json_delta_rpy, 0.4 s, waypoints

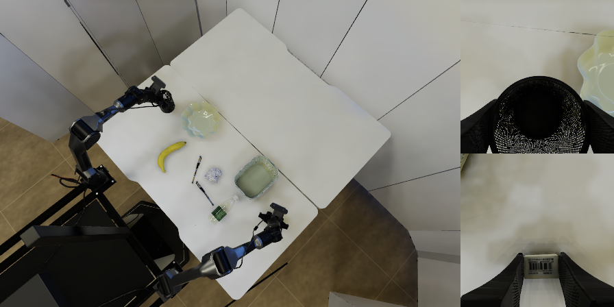R 543 -403 21, 35 19 -92, 43 -90 -2, 32. L 505 385 155, 51 8 -86, 16 -99 0, 82. Camera 332 -308 1364, 18 20 -96, 76 -65 1

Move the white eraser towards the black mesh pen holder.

{"right": {"position": {"x": -9.8, "y": 7.6, "z": 42.9}, "rotation": {"roll": 0.8, "pitch": -1.0, "yaw": -0.1}, "grip": 0.00}, "left": {"position": {"x": 0.0, "y": 0.0, "z": 0.3}, "rotation": {"roll": 0.0, "pitch": 0.2, "yaw": 0.2}, "grip": 0.42}}
